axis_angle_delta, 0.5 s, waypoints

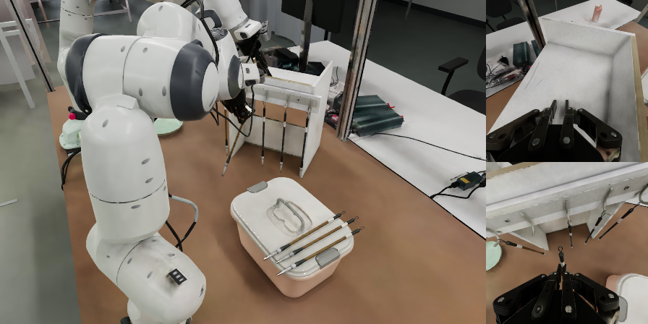R 441 -57 280, 34 22 -92, 41 -91 -6, 7. L 630 93 333, 42 -30 -86, -56 -83 1, 23. Camera -12 -938 878, 36 70 -62, 89 -46 -1

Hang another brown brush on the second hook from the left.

right position: -0.1 3.7 0.5; rotation: 0.34 -0.84 0.42 20.3; gripper: 0.0
left position: 0.3 0.3 -3.0; rotation: 0.72 0.68 -0.13 1.2; gripper: 2.3
